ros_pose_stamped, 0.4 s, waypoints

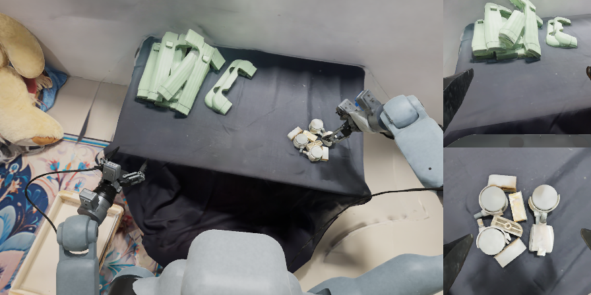R 588 -306 130, 29 34 -89, 79 -62 2, 101. L 421 328 161, 94 -26 -24, -27 -96 -1, 101. Camera -5 26 1168, 42 3 -91, 10 -100 2
right_pose: {position: {x: 0.5884, y: -0.3056, z: 0.1303}, orientation: {x: -0.874, y: -0.427, z: -0.213, w: 0.090}}
right_gripper: {position: 0.1014}
left_pose: {position: {x: 0.4212, y: 0.3284, z: 0.1613}, orientation: {x: 0.779, y: -0.112, z: 0.612, w: 0.081}}
left_gripper: {position: 0.1014}

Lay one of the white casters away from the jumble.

right_pose: {position: {x: 0.6080, y: -0.3057, z: 0.1288}, orientation: {x: -0.870, y: -0.454, z: -0.169, w: 0.088}}
